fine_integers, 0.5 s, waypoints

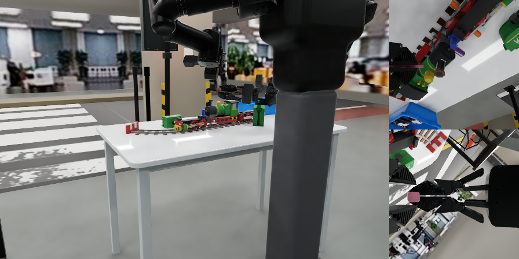R 452 52 204, 67 74 8, 50 -53 69, 31. L 476 81 211, 57 -41 -71, 51 -51 70, 4. Camera -729 828 344, 86 -46 -23, -47 -88 0
45241,5151,20353,-14641,-15019,-22701,3062,47597,8063,21140,22211,9758,5050,372

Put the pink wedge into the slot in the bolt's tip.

45359,5133,20418,-14635,-15025,-22711,0,47573,8049,21118,22219,9761,5067,0
